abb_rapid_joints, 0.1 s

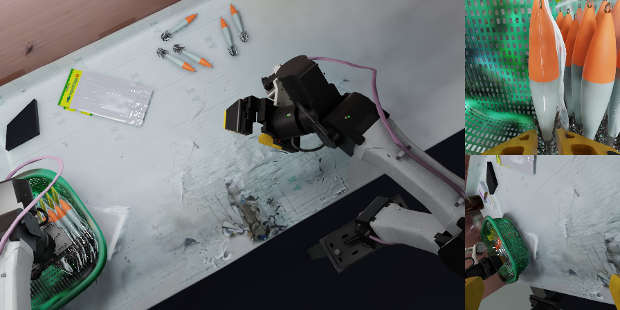R joints 14 70 59 -42 -30 58, 281 -153 206, 38 61 -70, -39 -58 -72, 94. L joints -8 95 69 -67 -8 -19, 278 295 93, -3 14 -99, 18 -97 -14, 13. Camera 58 3 1059, 22 -12 -97, -49 -87 0
T_ROB_R: MoveAbsJ [14.5,69.6,58.6,-42.1,-29.5,57.7], vmax, fine, tool0;
T_ROB_R: g_MoveTo 93.7;
T_ROB_L: MoveAbsJ [-7.6,95.3,69.0,-66.8,-7.6,-18.5], vmax, fine, tool0;
T_ROB_L: g_MoveTo 13.2;

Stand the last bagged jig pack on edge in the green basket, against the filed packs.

T_ROB_R: MoveAbsJ [14.3,69.5,58.4,-41.3,-29.0,57.8], vmax, fine, tool0;
T_ROB_R: g_MoveTo 94.4;
T_ROB_L: MoveAbsJ [-4.9,93.6,67.1,-64.8,-3.8,-15.6], vmax, fine, tool0;
T_ROB_L: g_MoveTo 0.0;
